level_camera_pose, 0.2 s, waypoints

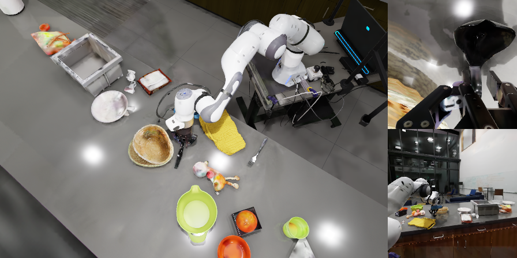R -71 1213 524, -5 96 -29, 96 -3 -27, 29. Camera 1235, -1 89 45, 100 2 0
R482803381495596471596497473029

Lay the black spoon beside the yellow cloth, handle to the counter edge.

R481803381491596472595500470000
